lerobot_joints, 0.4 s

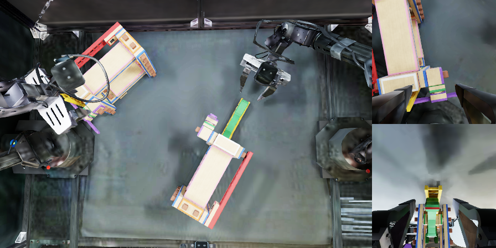R joints -54 22 19 43 77 -136, 177 -158 55, -64 35 -68, -48 -88 0, 56. L joints 34 -42 31 0 82 0, 113 306 257, 18 -26 -95, -84 -55 -1, 56. Camera -6 5 862, 10 6 -99, 0 -100 -6
{"right_j1.pos": -54.5, "right_j2.pos": 22.2, "right_j3.pos": 18.8, "right_j4.pos": 43.1, "right_j5.pos": 77.2, "right_j6.pos": -136.0, "right_grip.pos": 91, "left_j1.pos": 33.8, "left_j2.pos": -41.6, "left_j3.pos": 30.9, "left_j4.pos": 0.2, "left_j5.pos": 82.5, "left_j6.pos": -0.4, "left_grip.pos": 92}

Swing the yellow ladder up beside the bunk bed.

{"right_j1.pos": -55.6, "right_j2.pos": 23.0, "right_j3.pos": 18.4, "right_j4.pos": 42.7, "right_j5.pos": 76.7, "right_j6.pos": -136.3, "right_grip.pos": 93, "left_j1.pos": 33.8, "left_j2.pos": -41.5, "left_j3.pos": 30.9, "left_j4.pos": 0.2, "left_j5.pos": 82.5, "left_j6.pos": -0.4, "left_grip.pos": 94}
